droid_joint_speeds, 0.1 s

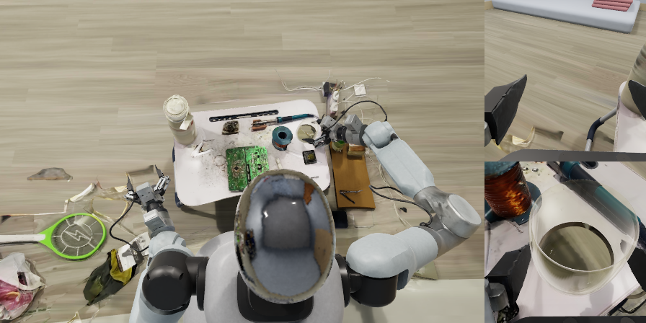R joints -23 36 -26 76 37 -9 -41, 545 -204 276, 37 66 -65, 87 -49 0, 81. L joints 113 -70 -39 -135 -27 2 -32, 339 394 438, 88 40 -26, 42 -91 0, 92. Camera -11 53 1513, 33 0 -94, -2 -100 -1

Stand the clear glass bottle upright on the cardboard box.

[0.02, -0.06, 0.02, 0.13, 0.04, -0.10, 0.02, 0.56, 0.00, 0.00, 0.00, 0.00, 0.00, 0.00, 0.00, 0.00]
